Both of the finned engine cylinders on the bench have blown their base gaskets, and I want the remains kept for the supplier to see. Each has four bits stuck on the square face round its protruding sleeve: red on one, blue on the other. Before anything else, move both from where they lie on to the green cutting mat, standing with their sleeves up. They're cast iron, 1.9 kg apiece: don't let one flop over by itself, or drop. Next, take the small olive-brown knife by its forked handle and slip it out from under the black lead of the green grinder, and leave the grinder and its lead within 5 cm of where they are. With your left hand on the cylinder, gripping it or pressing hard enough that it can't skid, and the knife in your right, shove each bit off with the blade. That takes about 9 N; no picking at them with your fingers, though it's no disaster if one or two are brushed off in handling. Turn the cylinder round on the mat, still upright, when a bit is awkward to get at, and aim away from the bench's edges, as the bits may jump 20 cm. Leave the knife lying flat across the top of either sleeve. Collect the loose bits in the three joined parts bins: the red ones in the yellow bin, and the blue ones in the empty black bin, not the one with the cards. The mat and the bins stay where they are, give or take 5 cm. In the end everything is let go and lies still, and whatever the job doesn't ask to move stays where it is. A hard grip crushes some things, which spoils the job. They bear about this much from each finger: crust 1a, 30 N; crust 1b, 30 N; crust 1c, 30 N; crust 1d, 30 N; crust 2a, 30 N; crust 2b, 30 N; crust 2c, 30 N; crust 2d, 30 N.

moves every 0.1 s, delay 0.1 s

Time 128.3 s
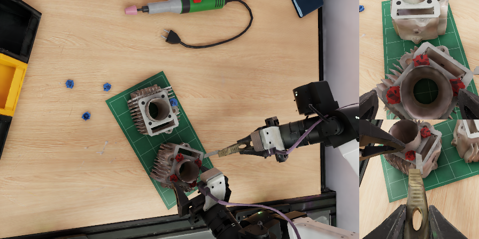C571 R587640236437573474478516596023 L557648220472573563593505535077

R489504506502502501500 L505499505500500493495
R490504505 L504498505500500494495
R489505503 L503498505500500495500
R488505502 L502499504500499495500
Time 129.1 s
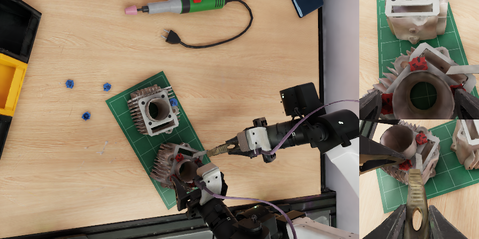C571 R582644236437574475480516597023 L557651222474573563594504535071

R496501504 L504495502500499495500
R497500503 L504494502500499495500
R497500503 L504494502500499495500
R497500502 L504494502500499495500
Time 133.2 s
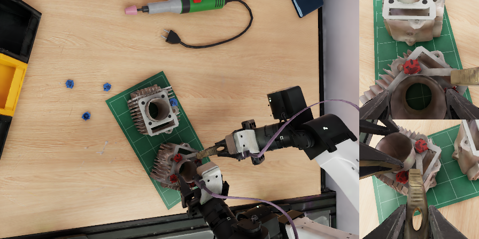C571 R574646234436572474478515596023 L558649223477574563593498536054

R468495506
R478495507
R487496506
R510497508
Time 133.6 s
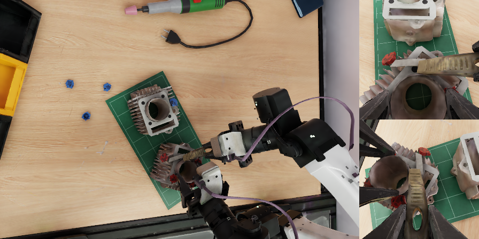C571 R567645234436573475478514597023 L558649223477574563593498536054

R527496509
R536494509
R538493508
R532492505502497502500
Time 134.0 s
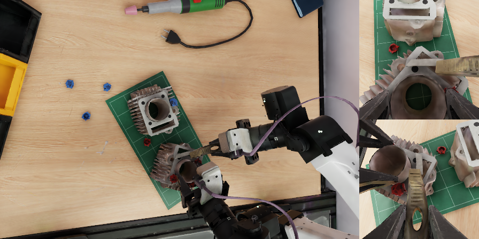C571 R575645236436573477483516597023 L558649223477574563593498536054

R520492502502496502500
R517492502502496503500
R515492503501497503500
R515492504501498504500
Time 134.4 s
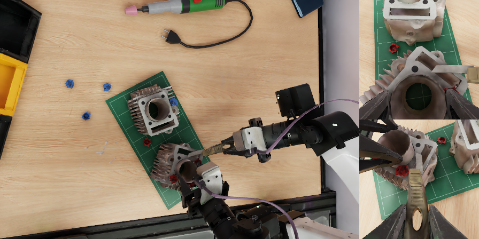C571 R580644236435572476481515597023 L558649223477574563593498536054

R514493505500498503500
R512494504500498503500
R511495503499498503500
R511496503499498503500
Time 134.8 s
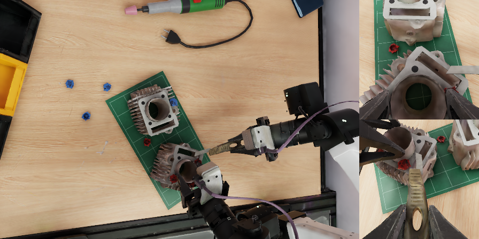C571 R584643237433570476480514597023 L558649223477574563593498536054

R511496503499498503500
R508496503500498503500
R505496503
R503497502
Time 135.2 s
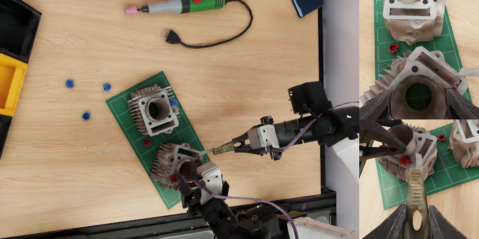C571 R586642237432569475479514597023 L558649223477574563593498536054

R503497503
R503498503
R503498503
R502498503
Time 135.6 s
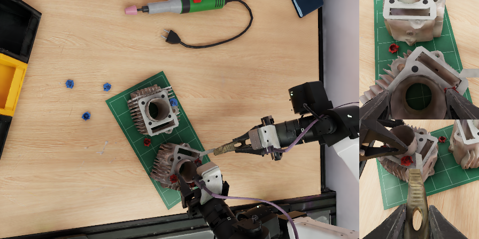C571 R586642238432569475478514597023 L558649223477574563593498536054

R501499501
hold
hold
hold
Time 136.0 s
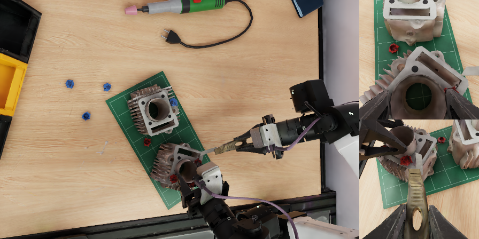C571 R587641238431568474478514597023 L558649223477574563593498536054

hold
hold
R505499493502504499490 L499499500500504501490
R509498485504507498490 L500499500500508501490
R512497477506510497490 L500499500499515501490
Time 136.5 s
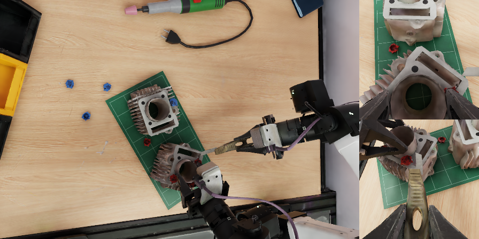C571 R588642236431568475479514597023 L558649223477574563593498536054

R513494474508512497490 L501498500499522501490
R513495477509513496490 L501497500499526501490
R514499478508513496490 L503497499500528501490
R514501479507513495490 L505496499500529501490
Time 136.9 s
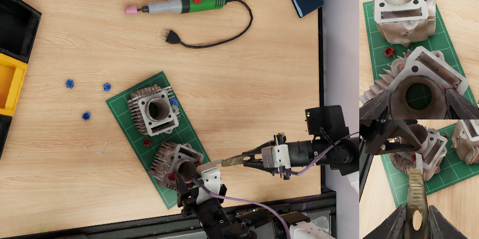C571 R591638227429570489490506599023 L557649223489574566598498519054

R515502479507513495490 L506496499500530501490
R513504479507513494490 L507495499500531501490
R510505480507514494490 L507495498500532501490
R507507480506514494490 L508495497500532501490
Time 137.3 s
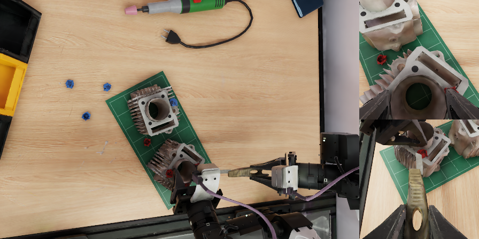C571 R594636219430571503501497600023 L557649223504574567600499496054

R507507481506514494490 L509495496500533501490
R502508484504513494490 L510495495500533500490
R497509488503512495490 L511494494500534500490
R493510491503512495490 L512495492500535500490
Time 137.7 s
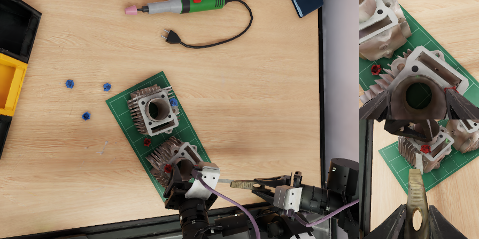C571 R594635211432572515511489599023 L556649224518575564597499474054

R492511494503513495490 L513495491501536500490
R493509497504515495490 L513495490501536499490
R493507500505516496490 L514495489501536499490
R494506504505517497490 L513496489501536498490
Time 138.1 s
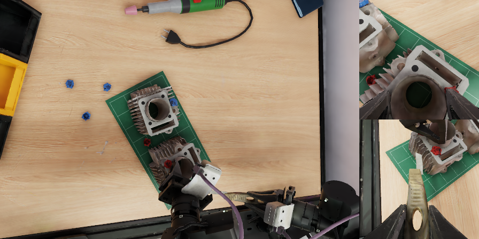C571 R591637205434573518512487598023 L556649224530576557589499454054

R494505508506518498490 L513496488502536498490
R494503511506519498490 L513497487502537497490
R493501513507519499490 L513497487502537497490
R493499514508519500490 L512498487502534497490
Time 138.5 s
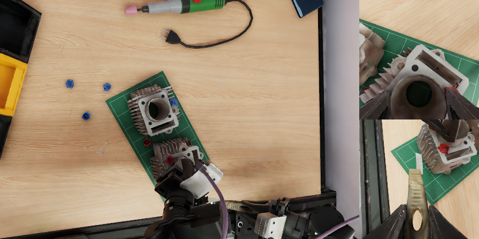C571 R588639199439576521515485598023 L557649224544577546573499432054

R492498515510520502490 L511499487502530497490
R491496514511520503490 L511499486502526496490
R489495514511520504490 L510499486502523496490
R486495516511522505490 L509499486502519496490
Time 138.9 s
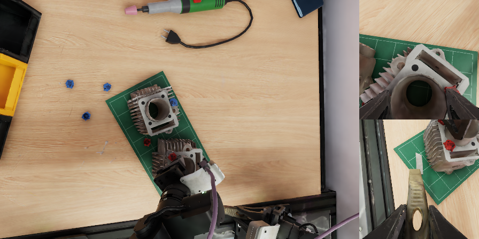C571 R586641195443578525517481597023 L558649224551578538560500420054

R482496518511523506490 L508499487501517496490
R479498518510522506490 L507499487501514496490
R478497518510521507490 L507500487501512496490
R481494518510519509490 L506500488501510496490
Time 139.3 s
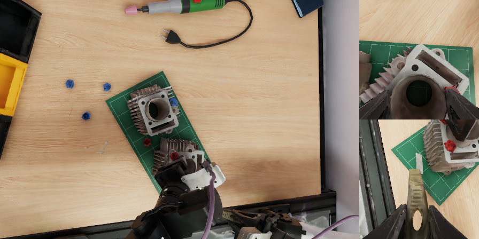C571 R583643194449579534524476594023 L558649224553578534554500416054

R483493519509516510490 L506500488501509496490
R484493519508513511490 L506500489500508496490
R484494520507510510490 L505500491499505496490
R484496519507509509490 L505501492498504497490
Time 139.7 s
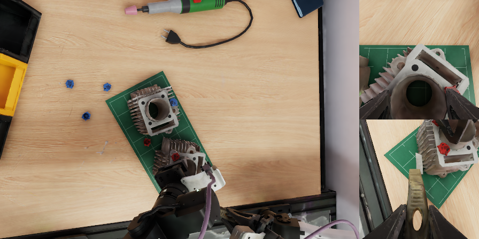C571 R580644195450578539530474592023 L558649223556576534549502413054

R484496519506508509490 L505501493497502498490
R484497517506506508490 L505501494496502498490
R486495515506505508490 L505501494496501498490
R487494512506503507490 L505501494496501498490
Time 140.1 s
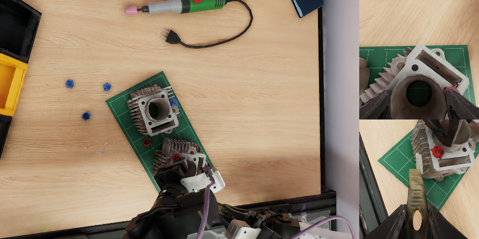C571 R578645198451577541535474590023 L558649223557575534548502413054

R489494510506503507490 L505501494496501498490
R491494510506503507490 L505501494496501498490
R492494510506503506490 L504501494497501498490
R492494509506504506490 L504501494497501498490
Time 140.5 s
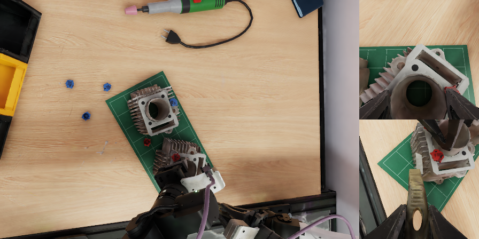C571 R577645198450576541534474590023 L558649223557575533548502413054

R493493509505504506490 L504501495497501498490
R493492508505503505490 L504501495497501498490
R495494506504503504490 L504501495497501498490
R497495504502502503490 L504501495497501498490
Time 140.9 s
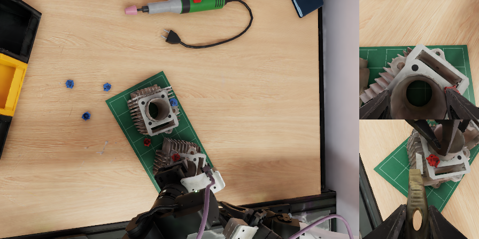C571 R576644200448573545537472589023 L558649223557575533548502413054

R499498502 L504501494497501498490
L504501494497501498490
L504501495497501498490
R501501498 L504501495497501498490
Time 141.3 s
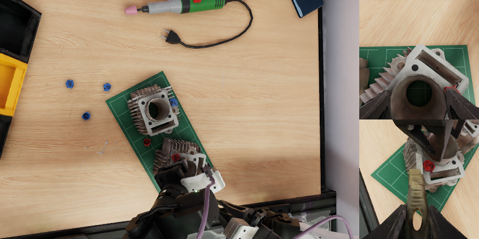C571 R575643201447571547539472587023 L559649223557575533548502413054

R501501498 L504501495497501498490
R501501499 L504501495497501498490
L504501495497501498490
L504501494497501498490
R501501499 L504501495497501498490
R501501499 L504501495497501498490
R497502502499499500490 L504501495497501498490
R494502505499498501490 L503501496497501498490
R492503507498497501490 L502501496497501498490
R491502506499496501490 L502501496497501498490
R489502503499495501490 L501501497497500498490
R488503501500494501490 L500501498497500498490
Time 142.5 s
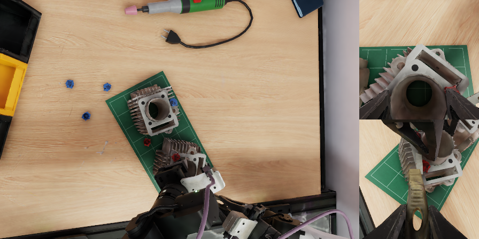C571 R575644204448572547541473587023 L559649223557575533548502413054

R489503501500495501490 L500501498497500498490
R491504501500496501490 L500501498497500498490
R491503502500496502490 L500501498497500499490
R493502501500496501490 L501501498497500499490
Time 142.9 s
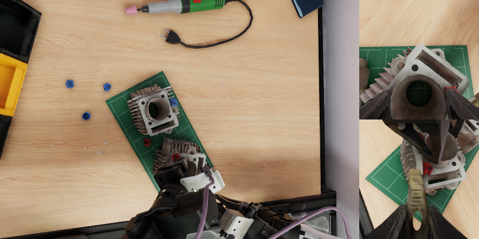C571 R573646204447572546540474588023 L558649223557575533548502413054

R494502500500496501490 L501501498497500499490
R495501499500497500490 L501501498497500499490
R496501499500497500490 L501501498497500499490
R496501499500497500490 L501501498497500499490
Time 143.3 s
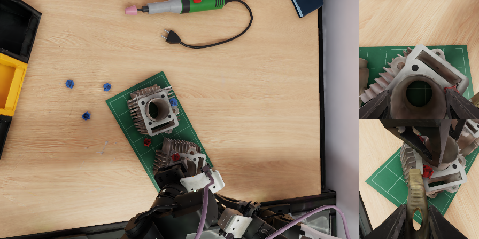C571 R573646205446571545540474588023 L558649223557575533548502412054

R497501499500497500490 L501501498497500499490
R497501499 L501501498497500499490
R498501499 L501501498497500499490
L501501498497500499490
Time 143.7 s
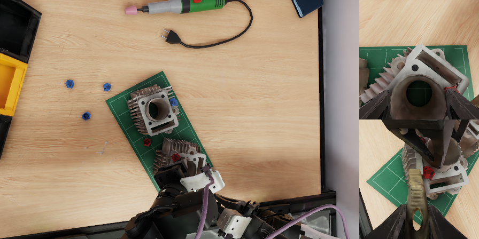C571 R572646204445571544538474589023 L558649223557575533548502412054

L501501498497500499490
L501501498497500499490
L501501498497500499490
L500501498497500499490
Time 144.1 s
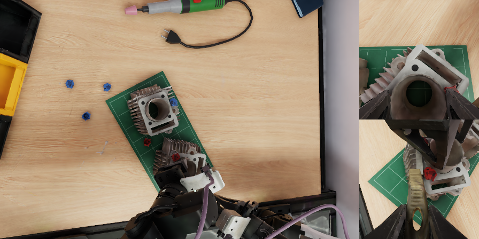C571 R572646204445571544537474589023 L558649223557575533548502412054

R495500505501501500490 L500501498497500499490
R490501509501502499490 L501501498497500499490
R478496516 L501501498497500499490
R471492521 L500501498
R477492518 L501500498
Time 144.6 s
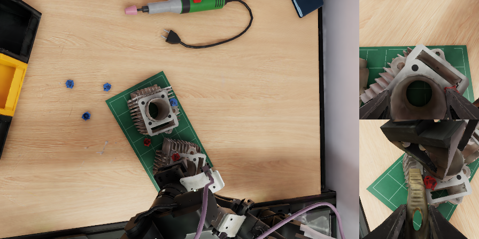C571 R566646208446571545539474588023 L558649223557575533548501412054

R486493509 L501501498
R496491504 L501501498
R512490493 L501500498
R521489486 L501501498
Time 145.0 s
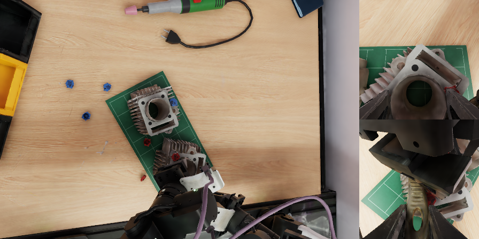C571 R563647209447573543537474589023 L558649223558575533548501412054

R528489481 L501500498
R523492486 L501500498
R522497489501504500490 L501501498
R521498493502505500490 L501501498
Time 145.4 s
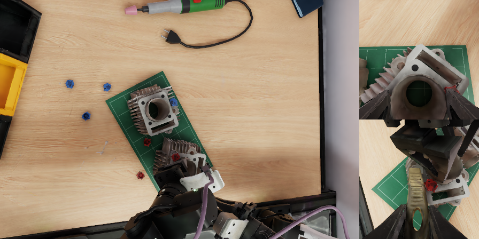C571 R569643204444571543536474590023 L558649223558575533548501412054

R521498492502505501490
R520497493502505502490
R518498496501505501490
R516500497501505499490
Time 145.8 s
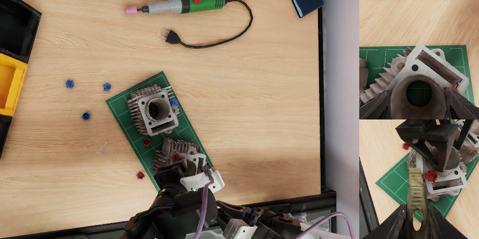C571 R573642201441568544537474589023 L558649223558575532548501412054

R515500498501505499490
R514499497502504500490
R514498497502504501490
R512499499502504501490
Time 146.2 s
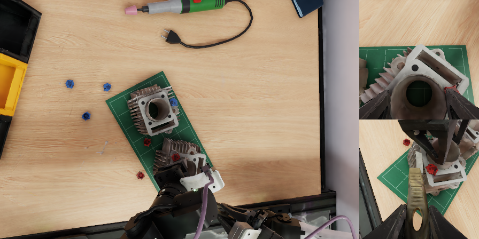C571 R575642199441567545537473589023 L558649223558575532548501412054

R510500501501504500490
R508500503501504499490
R507500503501504499490
R506499503501504500490
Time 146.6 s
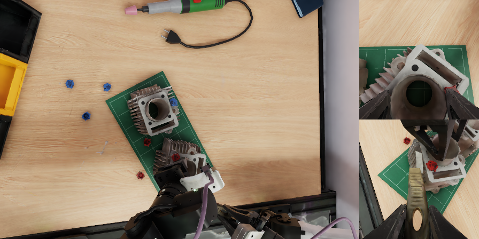C571 R577642198442567545537473589023 L558649223558575532548501412054

R505498503501504500490
R504498502501503501490
R502498502
R501498501
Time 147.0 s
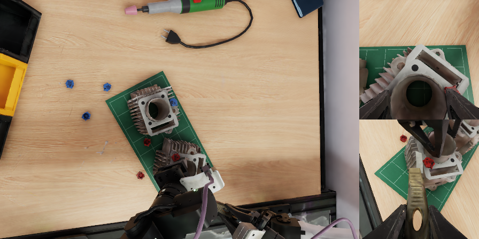C571 R578642199443567547540472587023 L558649223558575532548501412054

hold
hold
hold
hold
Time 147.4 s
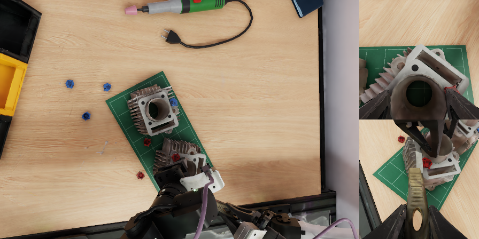C571 R578642199443567548541472587023 L558649223558575532548501412054

R503498503498497499490
R507497508497495499490
R509495510496492499490
R509495509495488499490
R505495503495483498490
